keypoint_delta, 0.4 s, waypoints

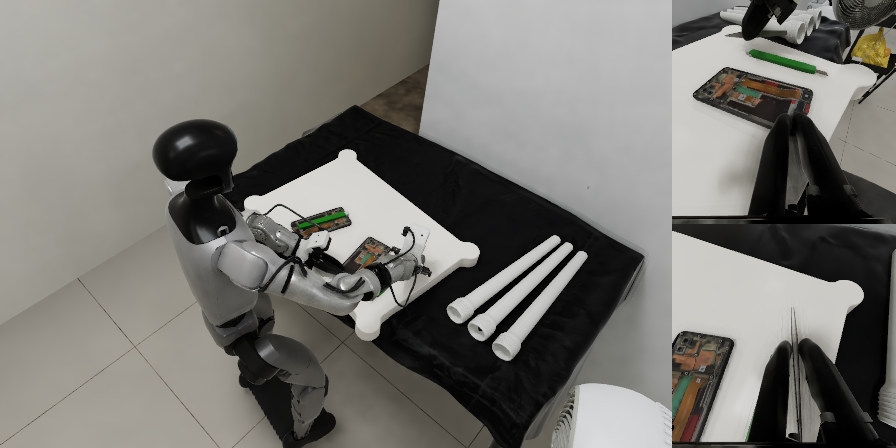R 209 941 762, 38 64 67, 89 -4 -46, 6. L 10 957 735, 87 45 -21, -24 1 -97, 0. Camera 1015, 0 73 68, 100 0 0

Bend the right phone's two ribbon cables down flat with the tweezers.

R507511511549491479533492476 L499501500498505498498506498
